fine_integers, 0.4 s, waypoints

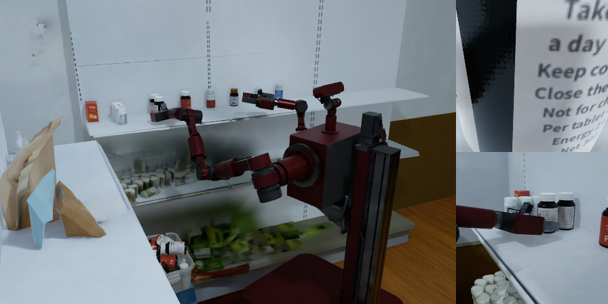R 565 -36 126, 72 67 15, 68 -73 1, 92. L 918 237 22, 95 -22 -21, -20 -98 9, 80. Base. Camera -920 1466 605, 69 -64 -34, -68 -73 0
56457,-3601,12589,-16291,-6538,-19055,9176,91759,23671,2228,22931,-1514,18396,7970,0,0,0

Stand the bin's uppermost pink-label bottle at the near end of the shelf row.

56452,-3602,12601,-16280,-6551,-19073,9160,80345,26029,9484,22917,-1487,18346,8010,-2,0,-5
